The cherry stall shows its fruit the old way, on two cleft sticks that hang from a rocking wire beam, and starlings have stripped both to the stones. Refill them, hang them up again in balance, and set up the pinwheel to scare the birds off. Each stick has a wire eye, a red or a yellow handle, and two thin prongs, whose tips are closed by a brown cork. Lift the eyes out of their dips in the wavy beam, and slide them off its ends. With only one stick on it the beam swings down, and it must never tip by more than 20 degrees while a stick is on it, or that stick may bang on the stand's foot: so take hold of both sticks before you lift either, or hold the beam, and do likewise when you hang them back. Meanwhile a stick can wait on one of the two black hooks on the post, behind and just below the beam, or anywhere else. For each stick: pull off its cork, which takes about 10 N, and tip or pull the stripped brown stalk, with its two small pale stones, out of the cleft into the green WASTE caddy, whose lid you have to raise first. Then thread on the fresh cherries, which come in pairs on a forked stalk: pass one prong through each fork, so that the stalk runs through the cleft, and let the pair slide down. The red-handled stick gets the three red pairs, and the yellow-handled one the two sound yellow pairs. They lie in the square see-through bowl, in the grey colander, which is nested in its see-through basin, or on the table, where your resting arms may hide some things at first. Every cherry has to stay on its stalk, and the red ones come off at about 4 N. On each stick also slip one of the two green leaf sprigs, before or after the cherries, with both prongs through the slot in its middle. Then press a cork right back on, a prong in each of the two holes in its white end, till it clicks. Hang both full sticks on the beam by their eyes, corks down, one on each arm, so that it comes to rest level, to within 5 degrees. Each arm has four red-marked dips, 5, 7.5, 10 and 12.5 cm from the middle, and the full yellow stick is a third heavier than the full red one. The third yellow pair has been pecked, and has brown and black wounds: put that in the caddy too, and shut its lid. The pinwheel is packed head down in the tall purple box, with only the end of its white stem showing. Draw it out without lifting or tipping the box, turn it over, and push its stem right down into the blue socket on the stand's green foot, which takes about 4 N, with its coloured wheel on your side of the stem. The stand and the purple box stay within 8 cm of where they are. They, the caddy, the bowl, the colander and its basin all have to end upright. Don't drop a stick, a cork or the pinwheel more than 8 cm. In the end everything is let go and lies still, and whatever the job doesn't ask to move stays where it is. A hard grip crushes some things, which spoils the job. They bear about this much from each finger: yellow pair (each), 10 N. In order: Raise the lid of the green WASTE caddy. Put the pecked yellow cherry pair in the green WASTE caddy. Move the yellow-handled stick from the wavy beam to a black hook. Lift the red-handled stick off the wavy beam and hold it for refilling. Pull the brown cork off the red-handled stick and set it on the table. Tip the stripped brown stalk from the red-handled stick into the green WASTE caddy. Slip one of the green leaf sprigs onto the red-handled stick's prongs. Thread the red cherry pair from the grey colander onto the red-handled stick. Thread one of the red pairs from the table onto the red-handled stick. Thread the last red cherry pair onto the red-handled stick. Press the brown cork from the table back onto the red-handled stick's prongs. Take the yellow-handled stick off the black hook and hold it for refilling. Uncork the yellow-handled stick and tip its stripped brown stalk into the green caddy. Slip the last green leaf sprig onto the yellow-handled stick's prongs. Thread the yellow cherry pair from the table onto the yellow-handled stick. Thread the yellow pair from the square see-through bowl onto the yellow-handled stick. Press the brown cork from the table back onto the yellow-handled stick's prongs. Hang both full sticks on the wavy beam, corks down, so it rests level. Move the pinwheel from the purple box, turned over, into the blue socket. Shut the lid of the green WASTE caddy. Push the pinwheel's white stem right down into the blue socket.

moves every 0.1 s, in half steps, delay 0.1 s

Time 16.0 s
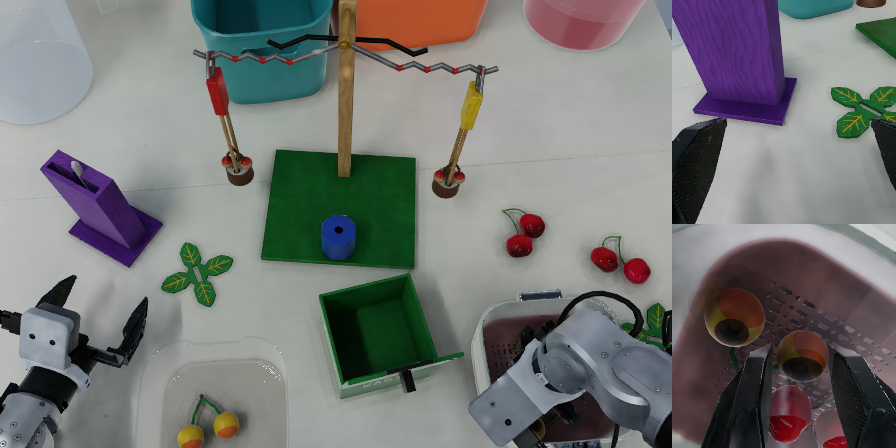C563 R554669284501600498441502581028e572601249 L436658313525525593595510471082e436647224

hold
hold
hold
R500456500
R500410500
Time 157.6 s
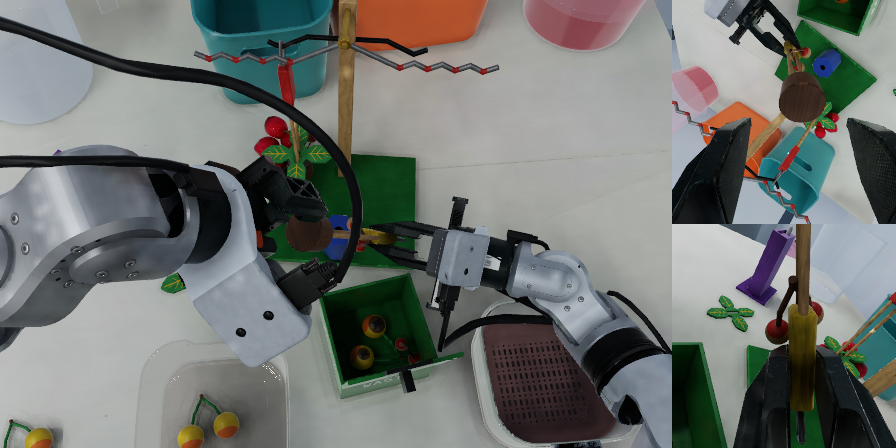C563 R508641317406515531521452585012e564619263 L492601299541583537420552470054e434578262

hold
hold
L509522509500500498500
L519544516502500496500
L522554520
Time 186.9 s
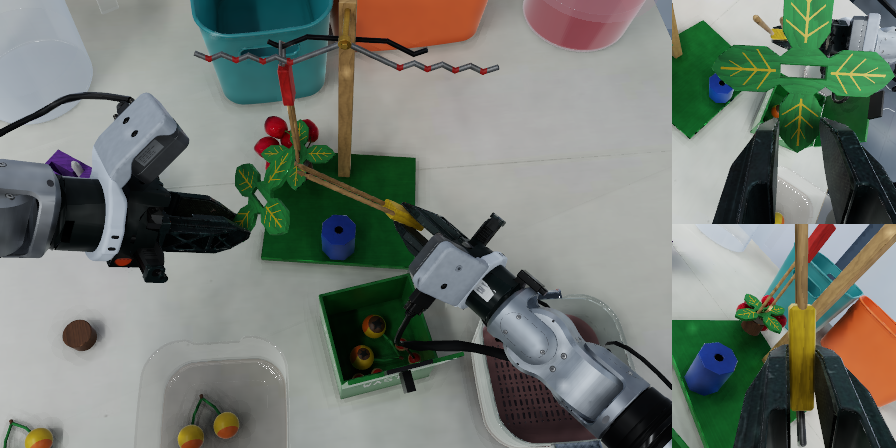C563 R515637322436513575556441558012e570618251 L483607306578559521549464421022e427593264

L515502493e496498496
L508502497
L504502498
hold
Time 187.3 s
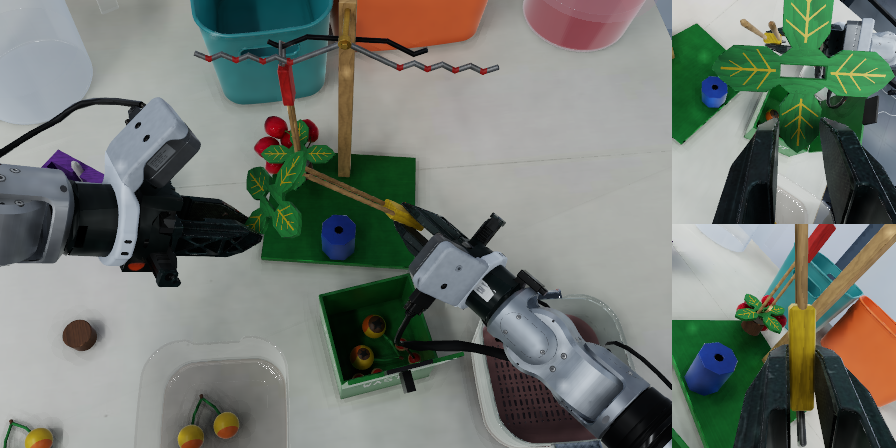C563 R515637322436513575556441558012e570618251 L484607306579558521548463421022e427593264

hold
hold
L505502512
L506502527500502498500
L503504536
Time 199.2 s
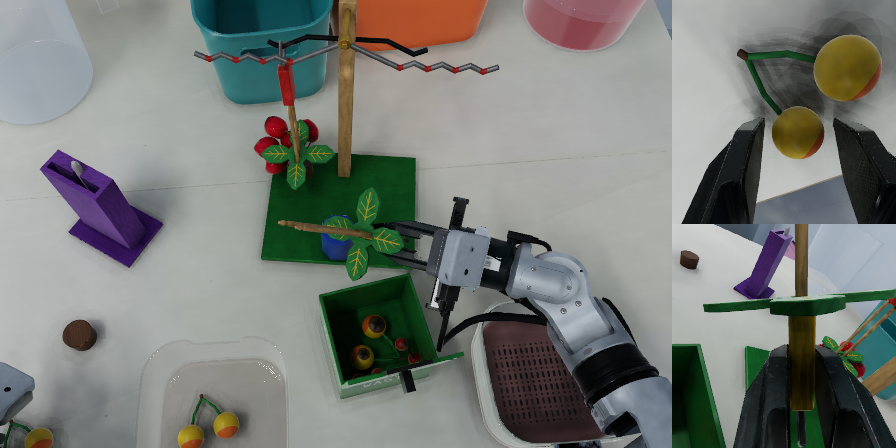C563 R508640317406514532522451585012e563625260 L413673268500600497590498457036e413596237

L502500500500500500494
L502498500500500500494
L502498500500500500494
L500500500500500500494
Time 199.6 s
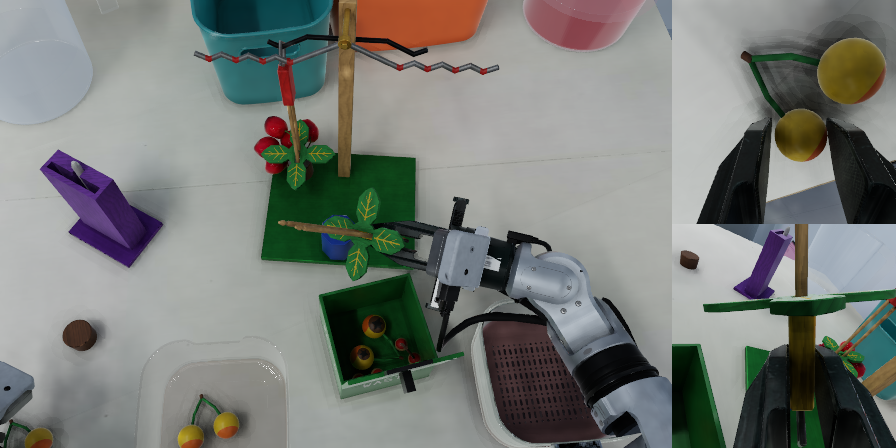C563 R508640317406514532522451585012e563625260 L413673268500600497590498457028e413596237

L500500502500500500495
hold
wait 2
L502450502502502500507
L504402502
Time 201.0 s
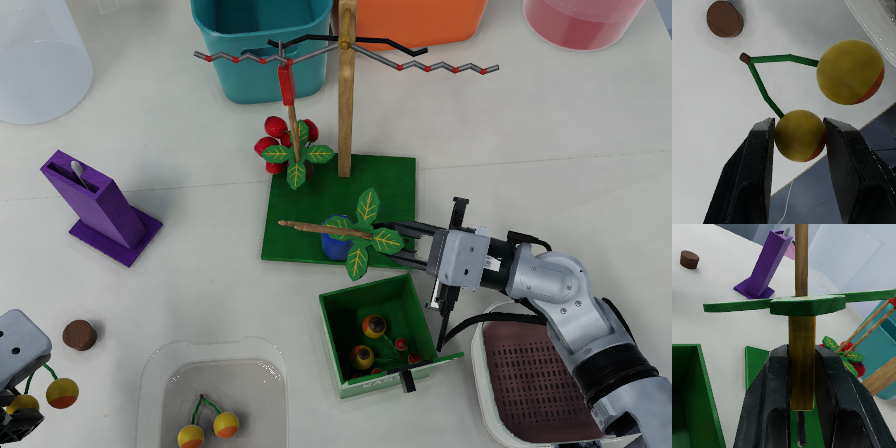C563 R508640317406514532522451585012e563625260 L434641279513596523572507431027e415589229

L580434543531538489500
L583434542531538489500
L580434543531538489500
L582432544531538489500
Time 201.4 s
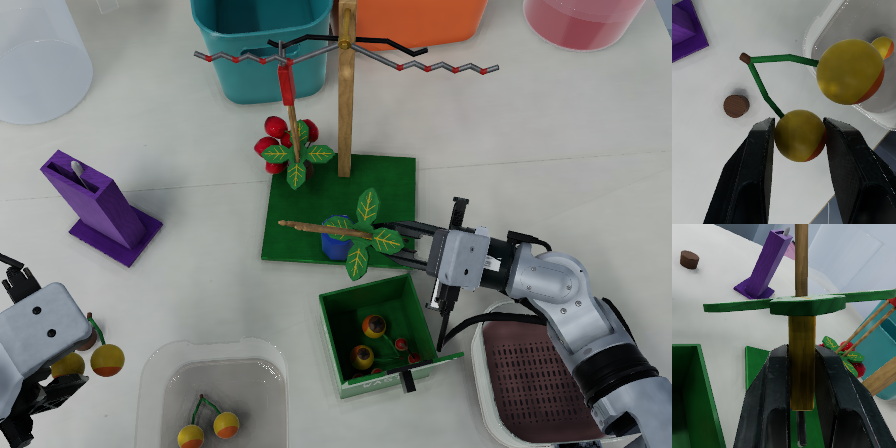C563 R508640317406514532522451585012e563625260 L448630286526590535556515419027e415588233

L580430543533536489500
L578428543533536487500
L578428545533536487500
L578426547535536489500e509504553
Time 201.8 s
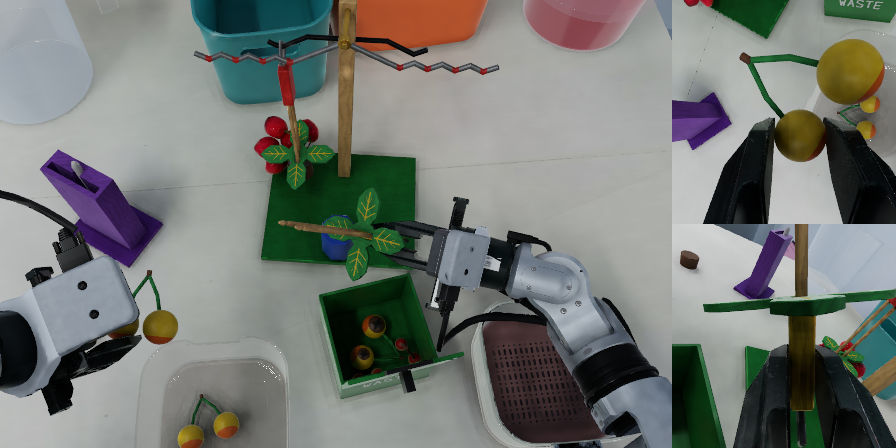C563 R508640317406514532522451585012e563625260 L462619292541581542539527412027e416587240

L578424547535534489500e513506557
L576420547537534487500
L557440537531524489500
L538468528521514494500
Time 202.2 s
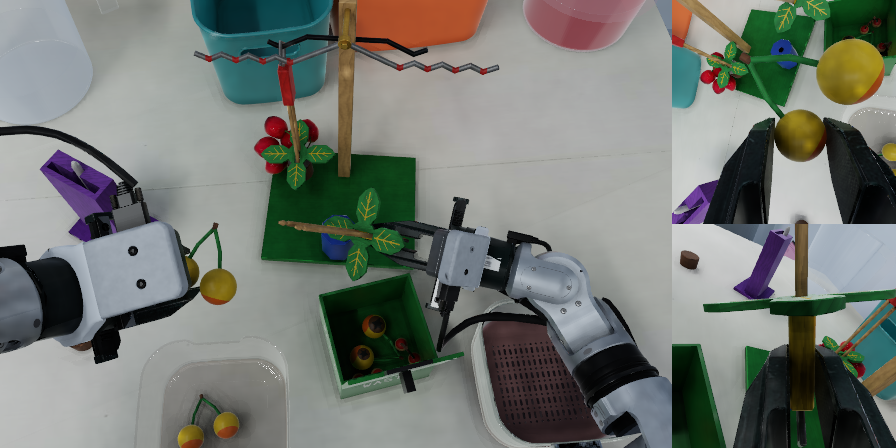C563 R508640317406514532522451585012e563625260 L476608299555570545522541411027e419588249

L522486518512506497500
L519492516508504497500
L515494515508502497500
L515496513506504497500
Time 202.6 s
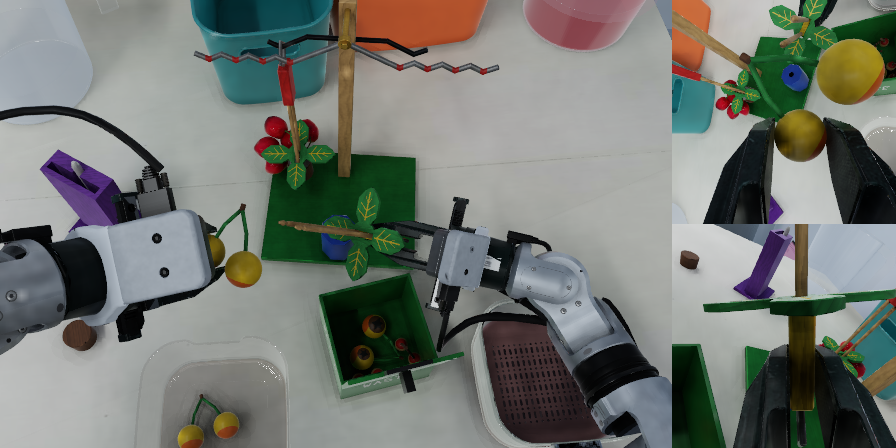C563 R508640317406514532522451585012e563625260 L479608301557568546520543412027e420588251

L515498513506504499500
L513496513506502499500
L509496509
L503494506
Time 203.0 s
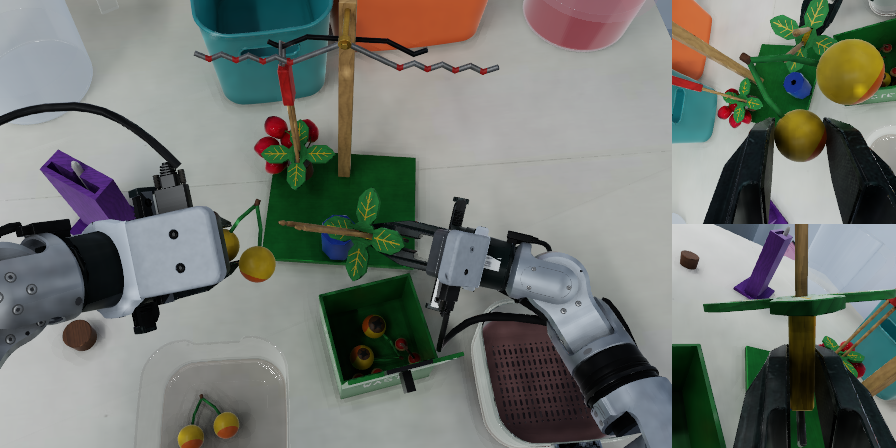C563 R508640317406514532522451585012e563625260 L481608302558567547518545413027e420589253

L502494504
L502494502
L502496502
L500494504
L500494502
L500496502
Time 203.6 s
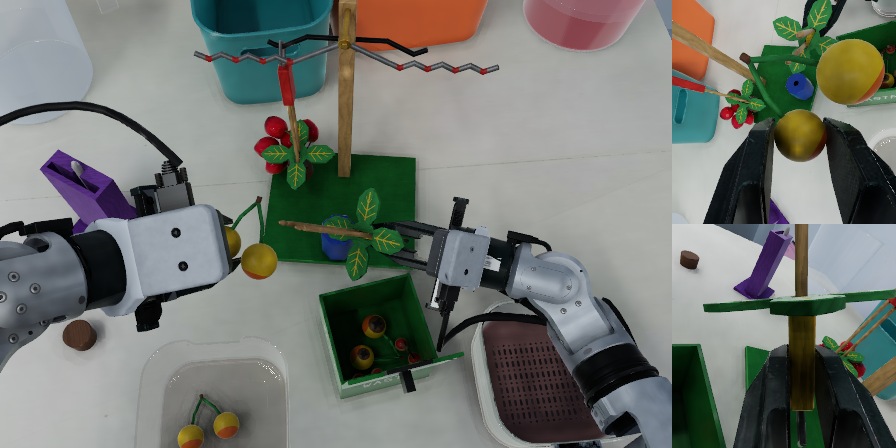C563 R508640317406514532522451585012e563625260 L481608303558566547519545413027e420589253

L502496500
hold
hold
hold
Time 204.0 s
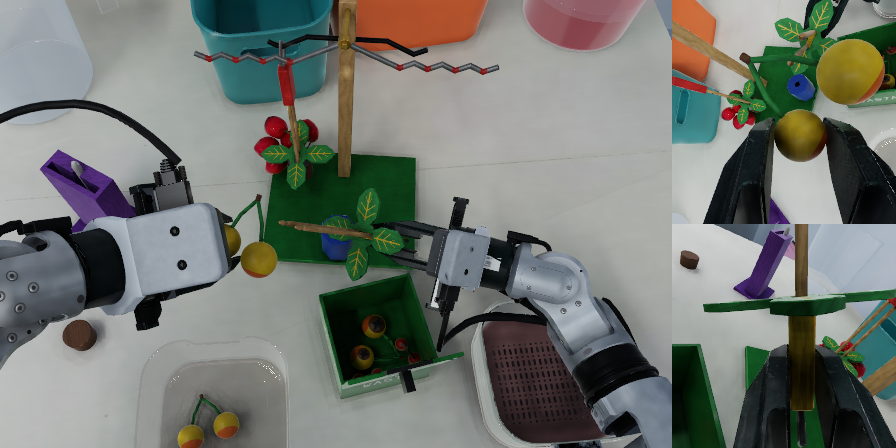C563 R508640317406514532522451585012e563625260 L481608303558566548519546413027e421589254

L509512509
L517526516502502500500
L518532518
L514532517
L515526513
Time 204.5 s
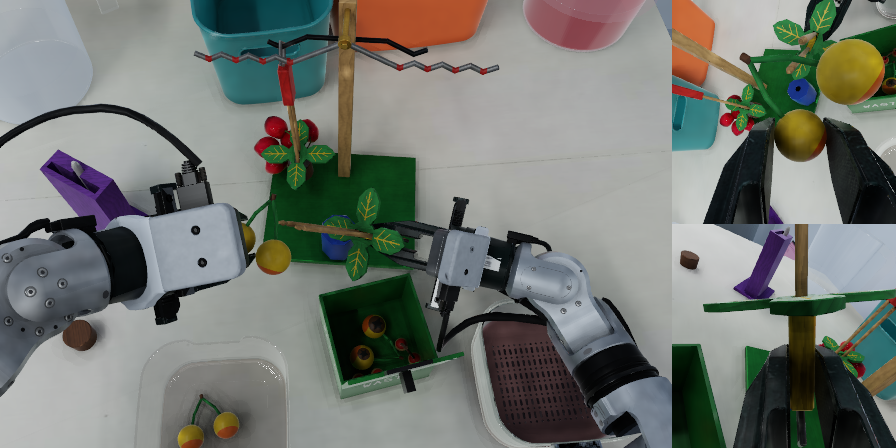C563 R508640317406514532522451585012e563625260 L484612305559565547518547413027e422591257

L513524511
L513524511
L513524509
L509518507
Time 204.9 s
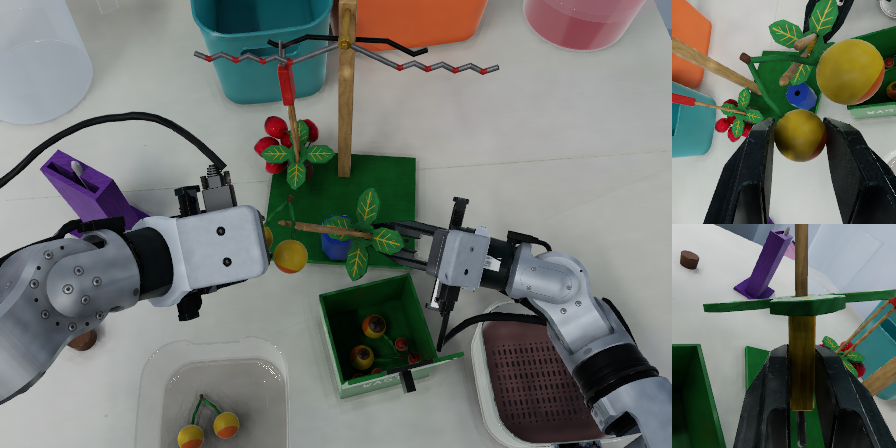C563 R508640317406514532522451585012e563625260 L487616307559565547518547413027e423592259

L507516507
L505516507
L507516507
L507514507
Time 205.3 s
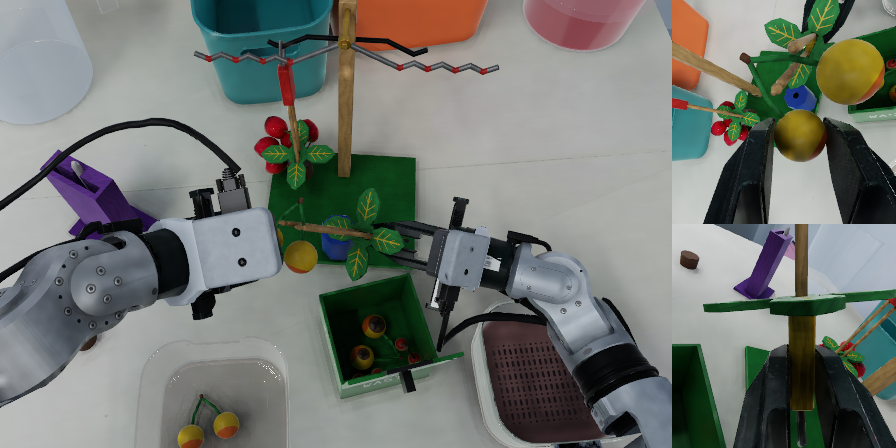C563 R508640317406514532522451585012e563625260 L489618308559565548518547413027e424594261

L509516507
L508514505
L504510502500500502516
L500504500500500502516
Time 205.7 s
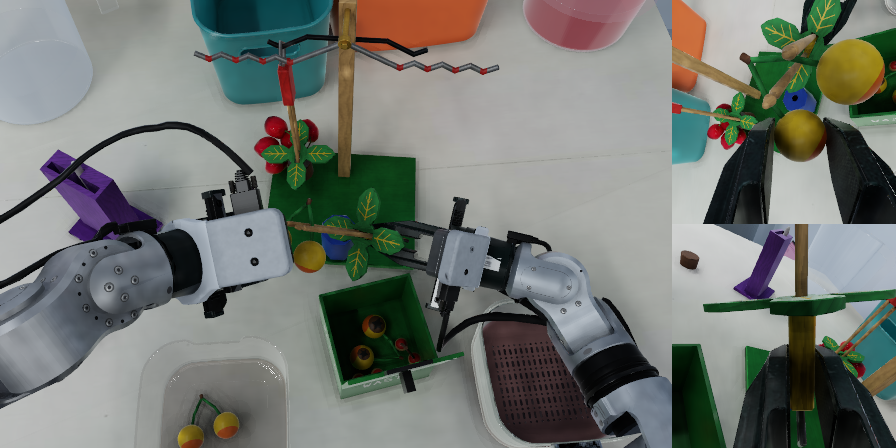C563 R508640317406514532522451585012e563625260 L490620309559565548518547413032e425595262

L498502500500500502510
hold
hold
hold
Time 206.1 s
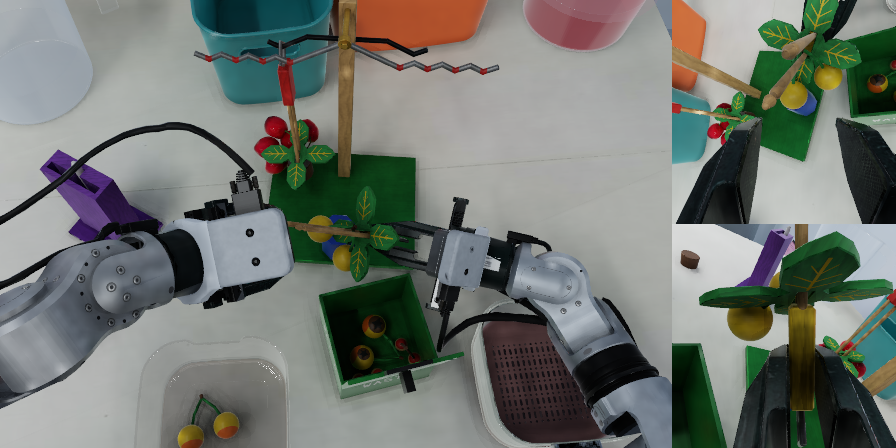C563 R508641317406514532521452585012e563625260 L490621309559566547518547413042e425595263

hold
hold
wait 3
L473464484
L447428467500502502500
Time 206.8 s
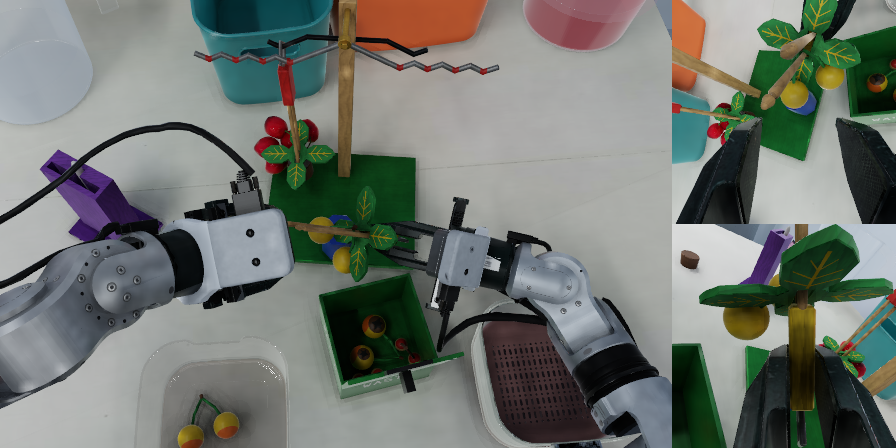C563 R508641317406514532522452585012e563625260 L488619309558566548518547413042e424593261

L451440465503510514500
L475478470504522526500
L490512479507528537500
L485522487509526539500
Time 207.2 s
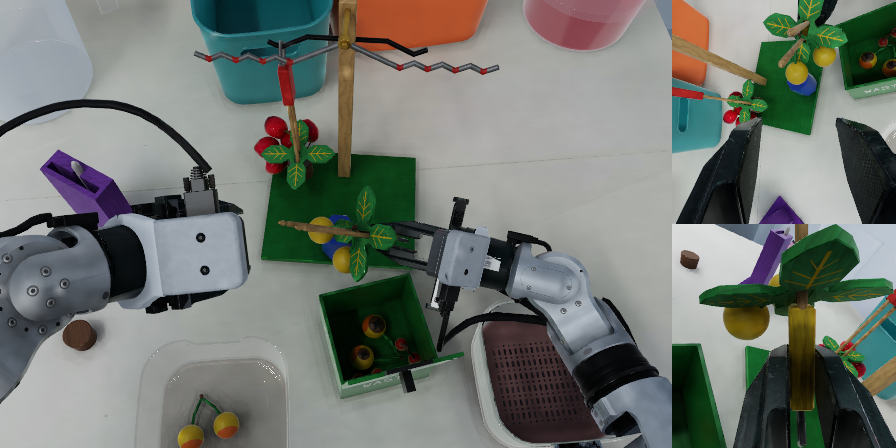C563 R508641317406514532522452585012e563625260 L482612303553572545503551414042e422589256

L489526489509526539500
L489528489509526539500
L489528489509526539500
L491528489509526539500
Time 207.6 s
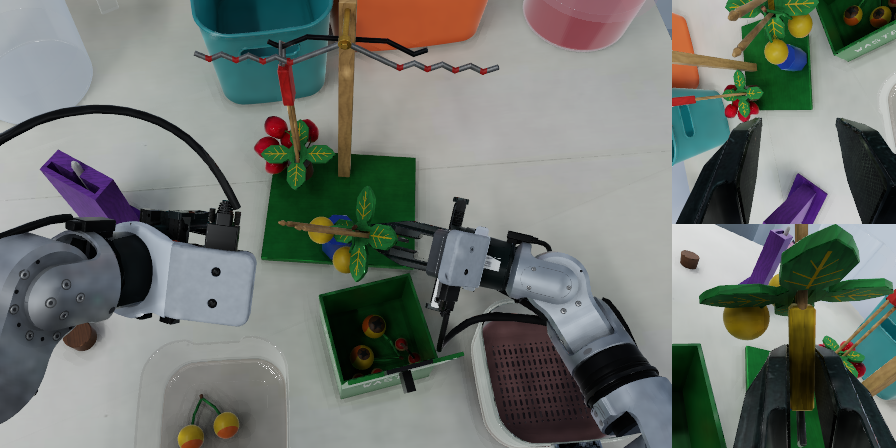C563 R508641317406514532522452585012e563625260 L479616301543580542478554419042e423587256

L491526489509526539500
L491526489508526541500
L489528489508526541500
L489528489508526541500
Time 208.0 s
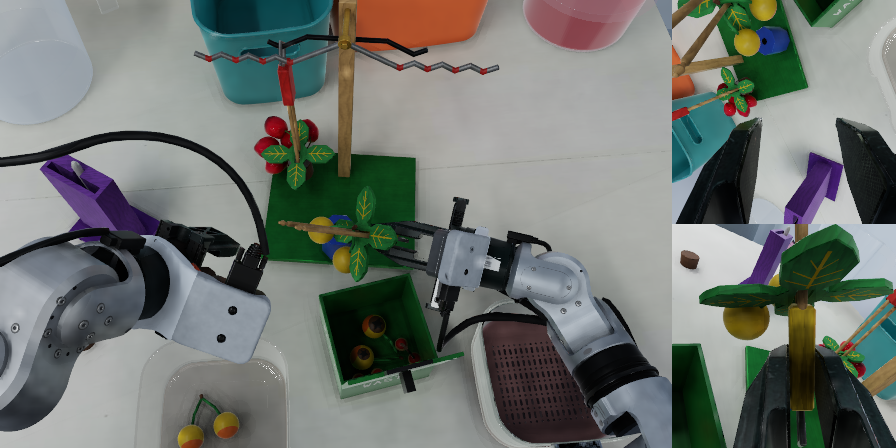C563 R508641317406514532522452585012e563625260 L478620299529586541453551427042e424585256

L489528489507526539500
L489526489507526539500
L489526489507526539500
L489526487507528539500
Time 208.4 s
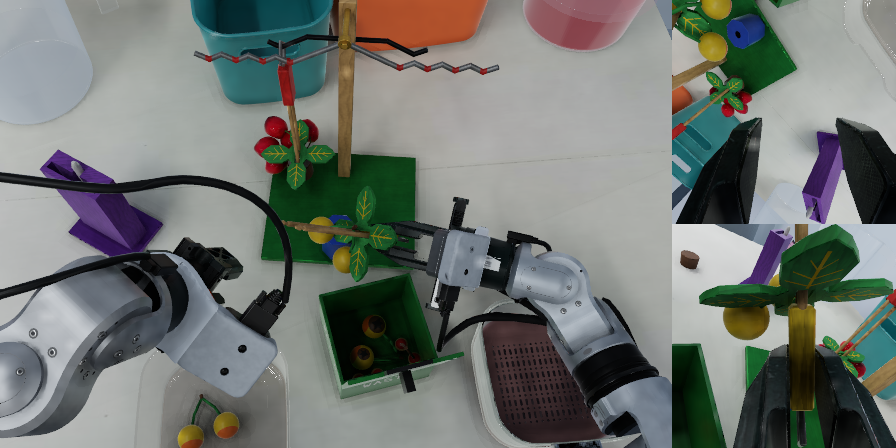C563 R508641317406514532522452585012e563625260 L475624297516589542432541439042e425584257

L491528487507530537500
L491528487505532537500
L491526487503534534500
L491524485501536532500
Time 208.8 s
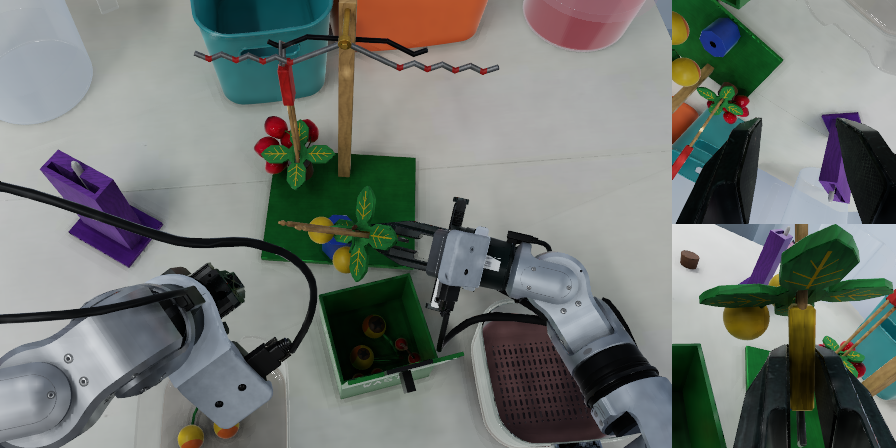C563 R508641317406514532522452585012e563625260 L473628294505589544415527455042e426584258

L493524485499538530500
L493524485497540528500
L493524485494542526500
L493524485492542523500
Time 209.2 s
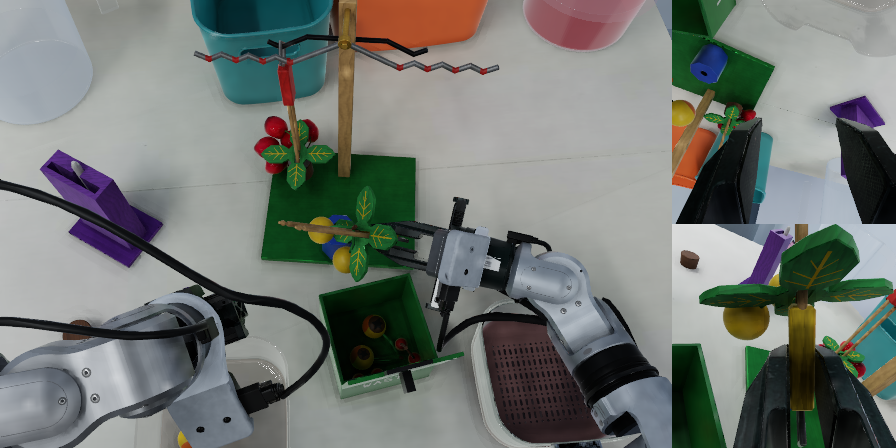C563 R508641317406514532522452585012e563625260 L472631292501590544403512477042e427584259

L493524485490542521500
L495524484488542519500
L495522484486542519500
L495522484484542517500
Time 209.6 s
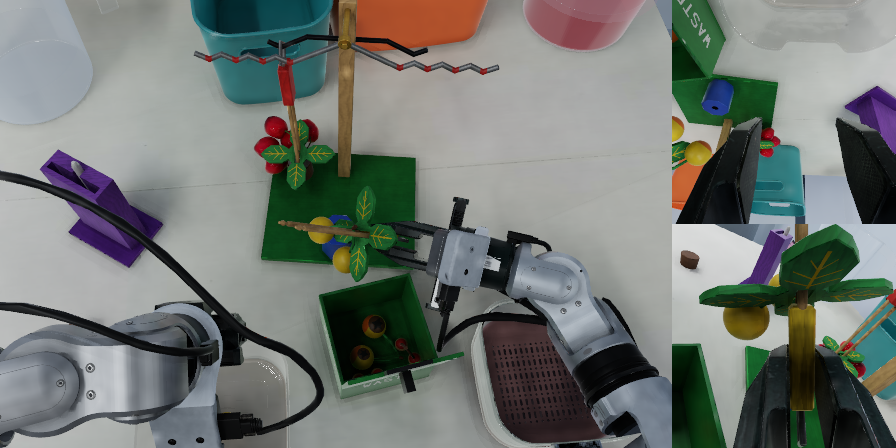C563 R508641317406514532522452585012e563625260 L471633290501592540400500502042e427584259

L497522484483544514500
L498524482481544514500
L498522482481544514500
L498522482481544514500
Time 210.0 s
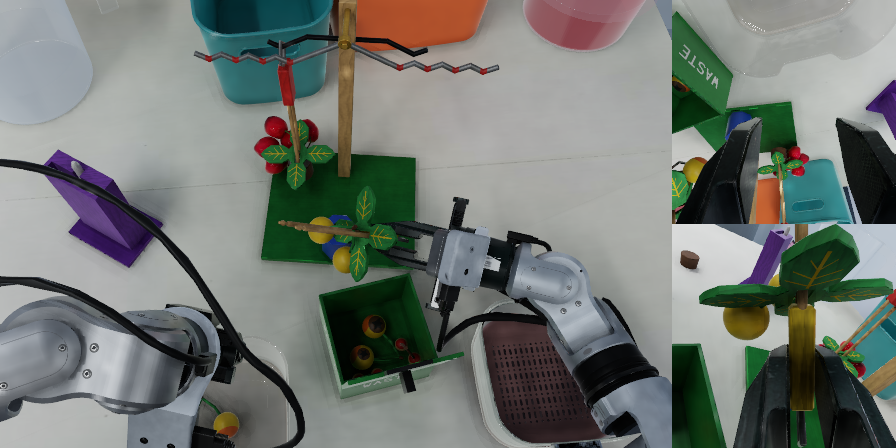C563 R508641317406514532522452585012e563625260 L470636288502595532404493528042e428585261

L496522482481542514500
L496522482481542514500
L496520480483542514500
L496520480483544514500
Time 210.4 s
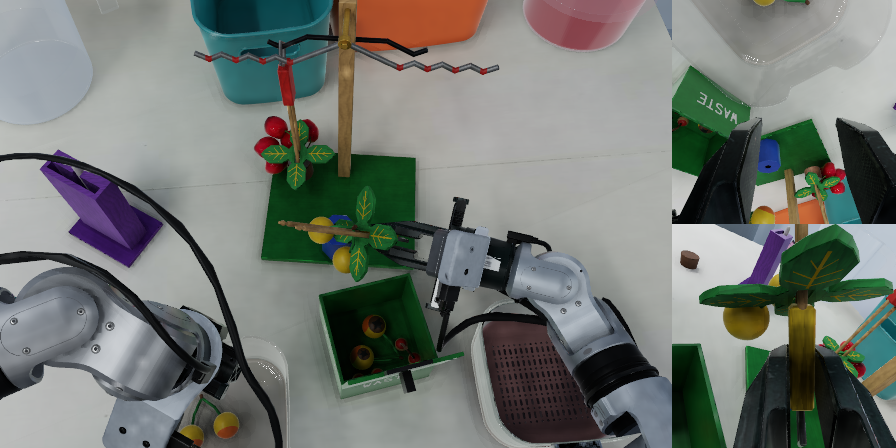C563 R508641317406514532522452585012e563625260 L469638286501597523415489552042e430586264

L496518482483544514500
L498518482483544514500
L498516482483542514500
L498516482481542512500
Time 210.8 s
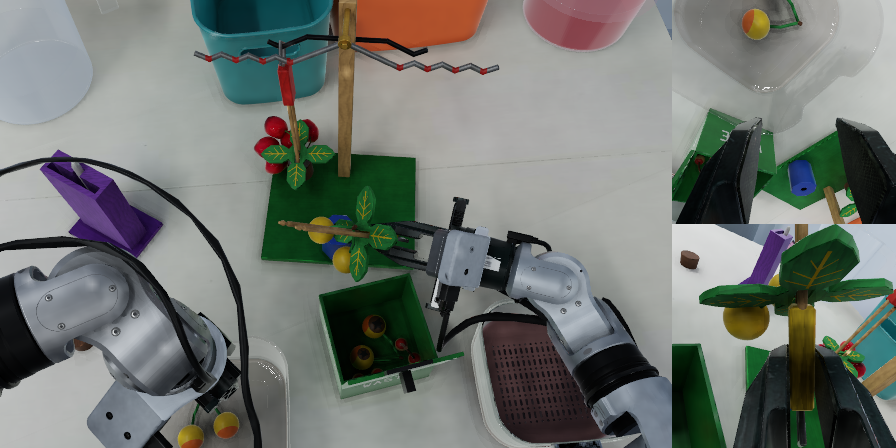C563 R508641317406514532522452585012e563625260 L469641283497599516433487573042e434587267

L496516482481542512500
L496516482483542512500
L496516482483544514500
L498514482483544514500
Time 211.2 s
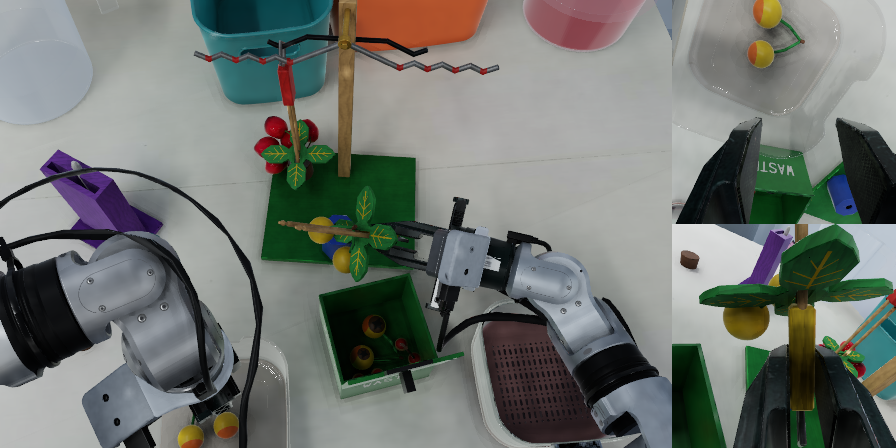C563 R508641317406514532522452585012e563625260 L468643281493599507455490589042e439588270

L495514484483544514500
L487516493488542517500
L485522489484542519500
L489520489486542517500
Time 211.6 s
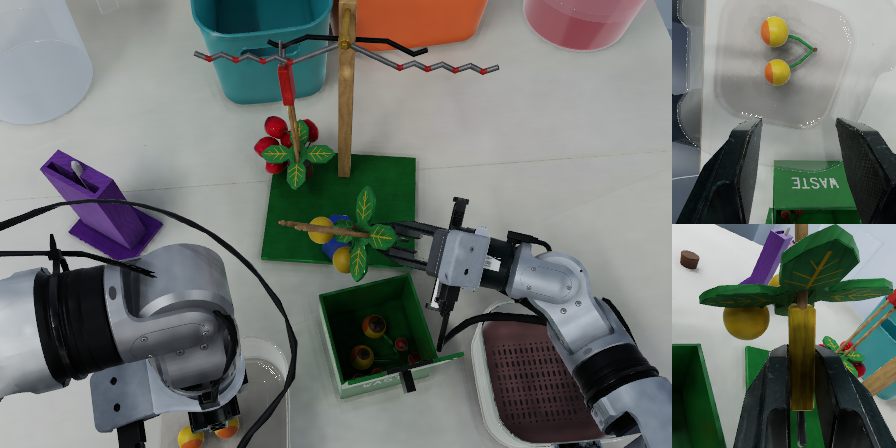C563 R508641317406514532522452585012e563625260 L468645278487599500480498598042e444585272

L489520491488544517500
L491524489489542515500
L495532491491532511500e522498504
L495538493493518507500e520498504
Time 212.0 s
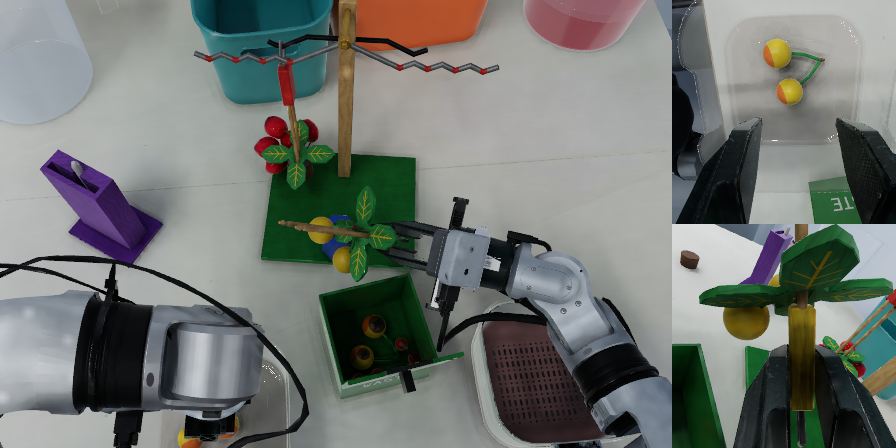C563 R508641317406514532522452585012e563625260 L467649278479598499505502600042e447586273

L495538493493508505500
L495534491493504505500
L495528491494502503500
L495524493496502504500e512496501
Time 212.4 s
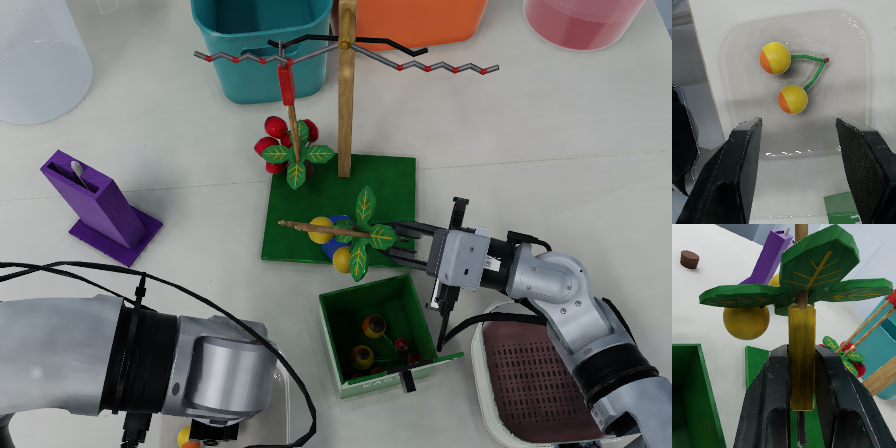C563 R508641317406514532522452585012e563625260 L467654277477597498510504599042e450586273

L495522493e514488497
L493522491494502503500
L493524489494500503500
L493518491
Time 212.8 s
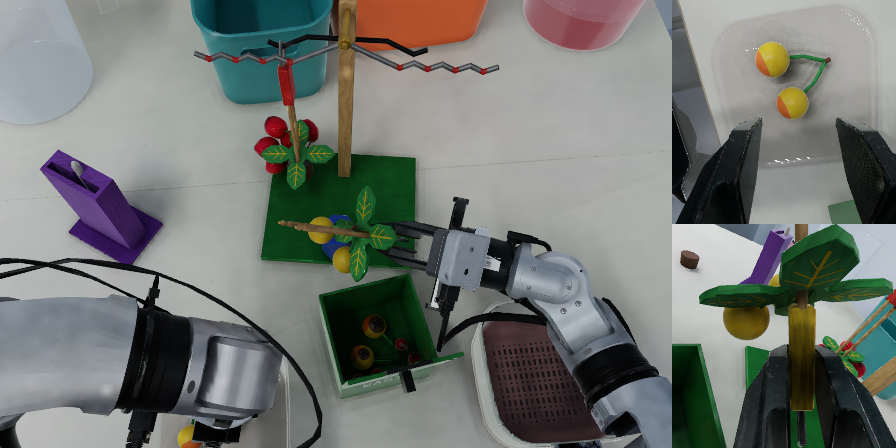C563 R508641317406514532522452585012e563625260 L467657277477597498512505599042e452585274

L495512493e510496499
L493506493e506492497
L493504493
L493506491496498502500
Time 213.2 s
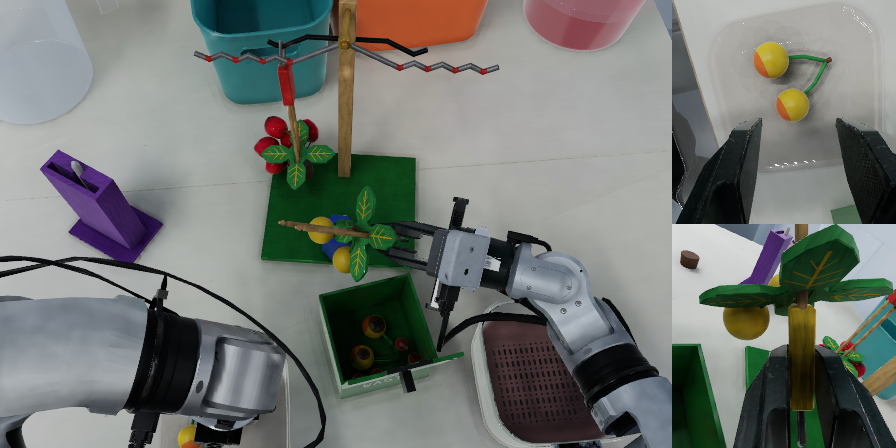C563 R508641317406514532522452585012e563625260 L467658278476597499513504599042e453585274

L493504493
L495504493
L496502496
L498502496
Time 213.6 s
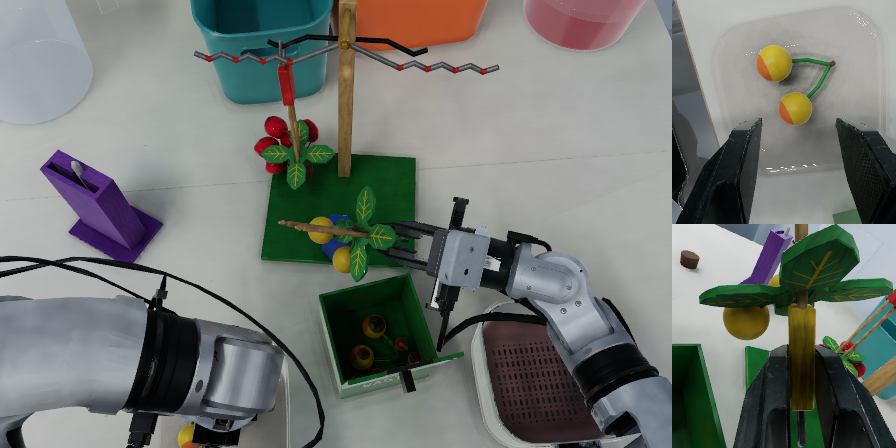C563 R508641317406514532522452585012e563625260 L466658277476597498512505599042e452585274

hold
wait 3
L502530500501496492500
L504560500501494484500
L504556500503494484500
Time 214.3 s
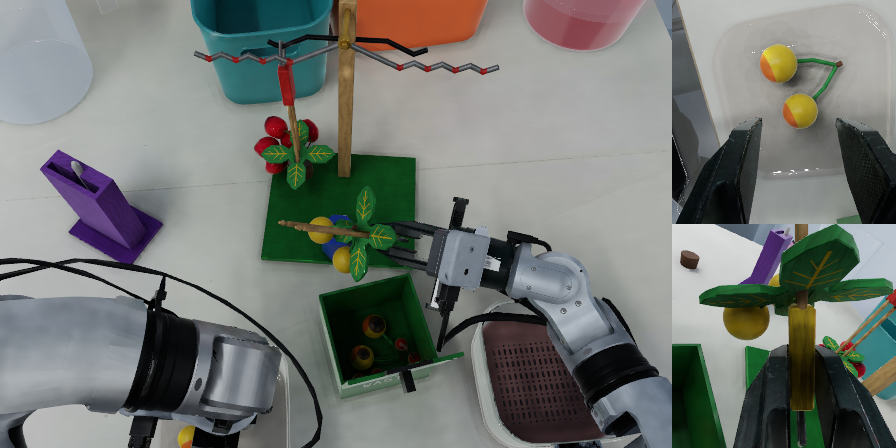C563 R508641317406514532522452585012e563625260 L466665275481598496510506599042e451589275

L505548507505496490500
L503548508504498496500
L501536506502500498495
L501514510504502498495
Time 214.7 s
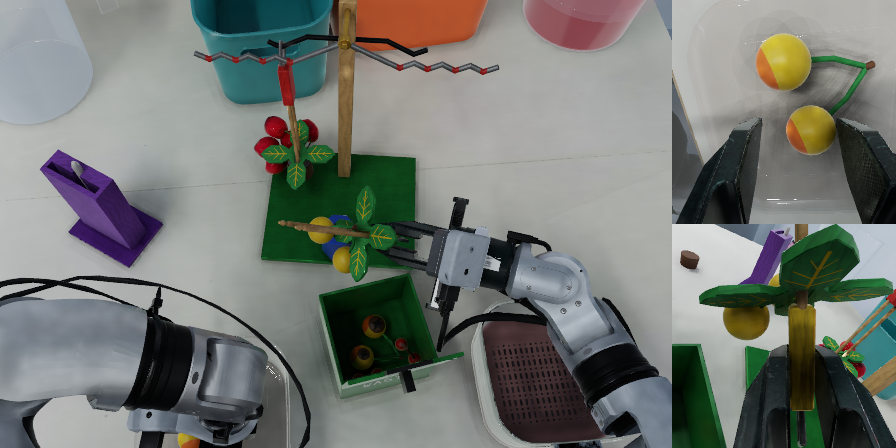C563 R508641317406514532522452585012e563625260 L467672275484599496508506599040e450595276

L501500508504502500494
L500500504502500500494
L500498504502500500494
L500498504502500500494
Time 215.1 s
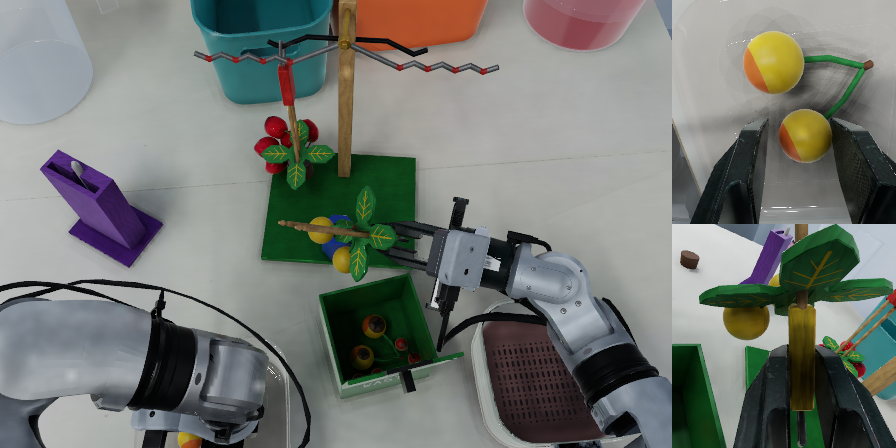C563 R508641317406514532522452585012e563625260 L467672276484599497509505599032e450596276

L500498502502500500494
L500498502500500500494
hold
hold
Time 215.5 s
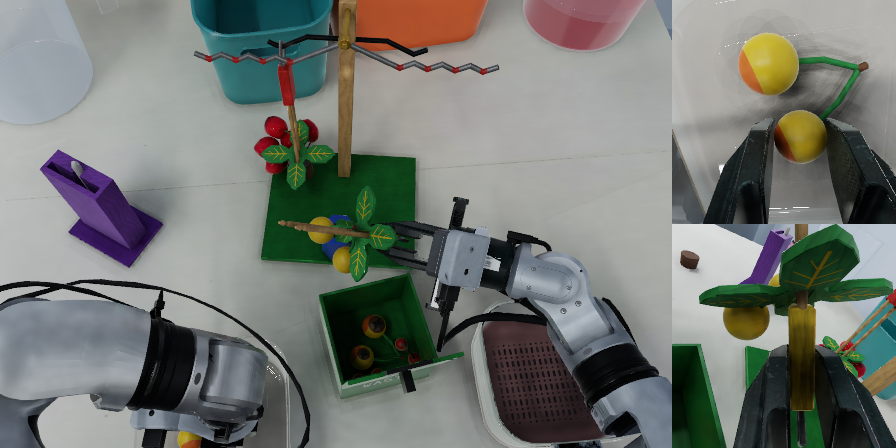C563 R508641317406514532522452585012e563625260 L467672276484599497509505599027e450595276

hold
hold
L502454502
L502406500
L500376496498496498500
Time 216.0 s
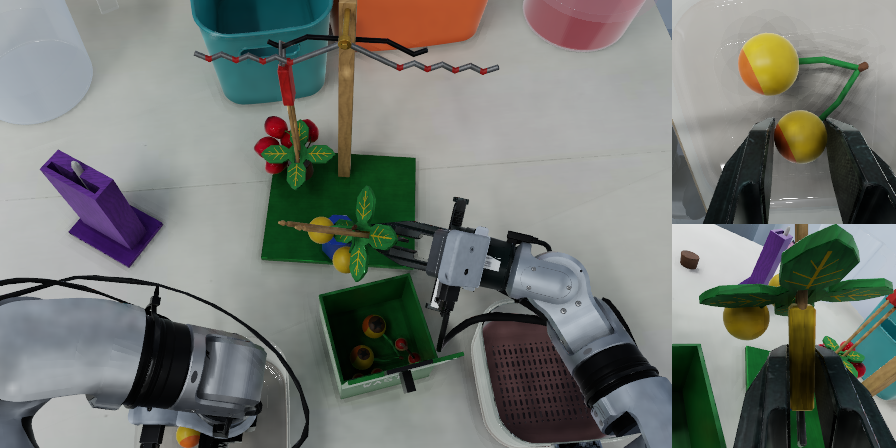C563 R508641317406514532522452585012e563625260 L467664279484599500508501600027e448590274

L501378486494494495500
L499408490493480489500
L500438496493470483500
L500464502494462479500
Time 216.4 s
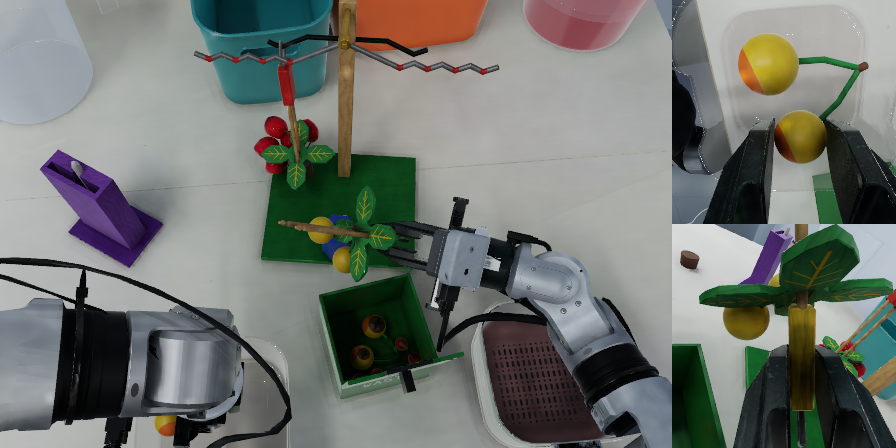C563 R508641317406514532522452585012e563625260 L466647278490599497498503600027e444578267

L504472504496460480500
L503478506496460480500
L503478508496460478500
L501478510498458478500
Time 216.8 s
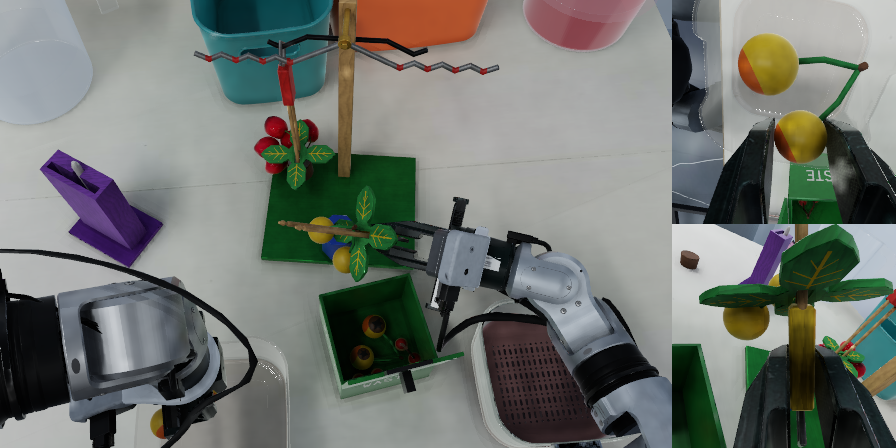C563 R508641317406514532522452585012e563625260 L466642279503600495475506597027e438577264

L501480508498458478500
L503480508496460478500
L503480508496460478500
L503478510496460478500e482494476
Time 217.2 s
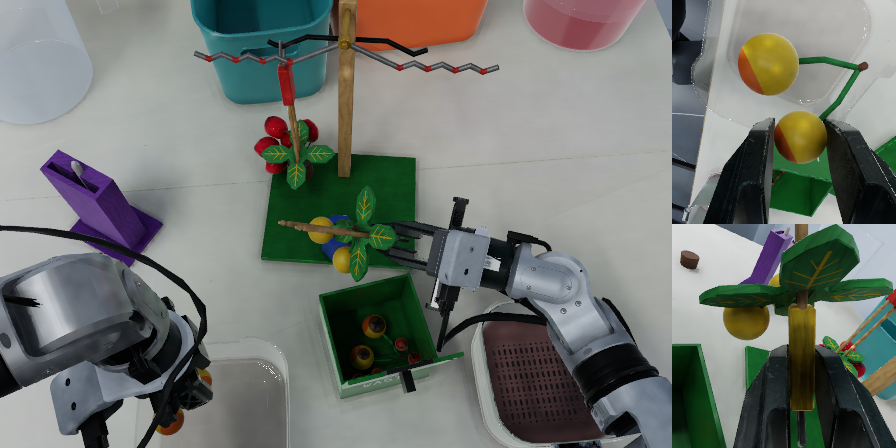C563 R508641317406514532522452585012e563625260 L467639280517598497453511588027e432577260

L503478508496458478500
L505478511496458478500
L507476513494458475500
L511470515496458476500
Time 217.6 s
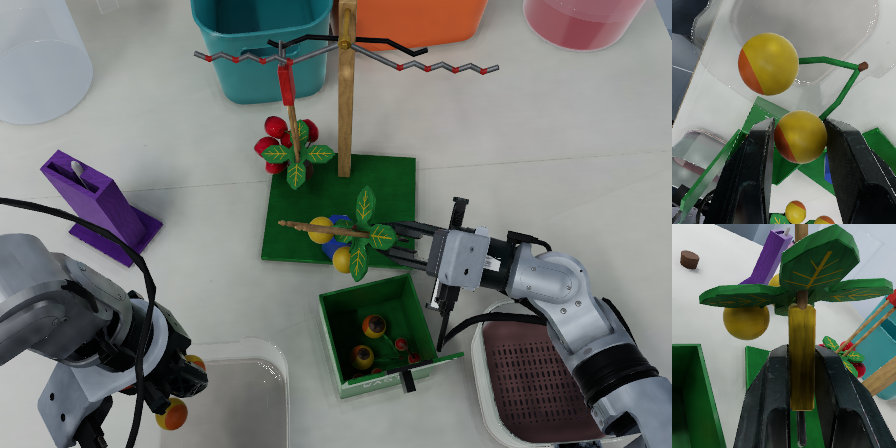C563 R508641317406514532522452585012e563625260 L467635282529596502435519573027e429576255

L512466519496458476500
L516460522496458476500
L520456526496458476500
L533438537496458476500
